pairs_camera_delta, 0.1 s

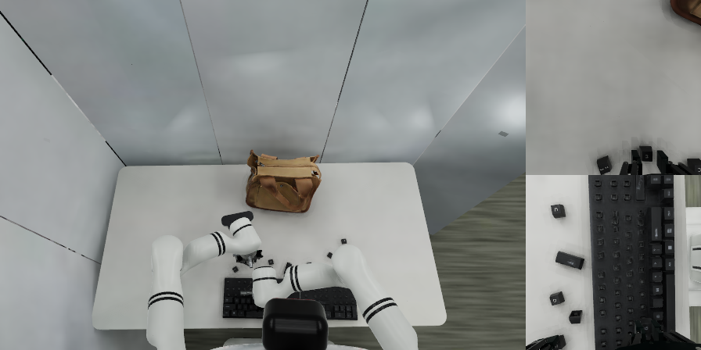R -8 401 1136, -4 43 90, -2 90 -43, 14. L -44 292 1210, 1 43 90, 98 -19 8, 25. Camera 1246, -1 -43 -90

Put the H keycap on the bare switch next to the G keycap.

R: position x=-1 y=+1 z=+1 rotation rx=+0.0 ry=-0.3 rz=-0.3 grip=-14 | L: position x=+1 y=+0 z=+2 rotation rx=+0.0 ry=-0.1 rz=-0.1 grip=+1
